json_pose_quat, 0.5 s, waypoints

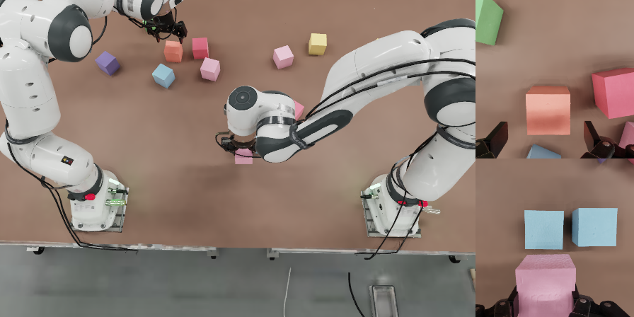R 105 -2 122, 0 -1 -100, 2 -100 1, 54. L 591 301 94, 0 -1 -100, -8 -100 1, 86. Camera -311 4 1156, 35 1 -94, 2 -100 -1
{"right": {"position": [0.105, -0.002, 0.122], "rotation": [0.004, 1.000, 0.009, -0.002], "gripper": 0.054}, "left": {"position": [0.591, 0.301, 0.094], "rotation": [0.003, 0.999, -0.042, 0.000], "gripper": 0.086}}

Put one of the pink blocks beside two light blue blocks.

{"right": {"position": [0.099, 0.003, 0.101], "rotation": [-0.001, 1.000, 0.000, 0.002], "gripper": 0.040}, "left": {"position": [0.591, 0.302, 0.089], "rotation": [0.003, 0.999, -0.041, 0.000]}}
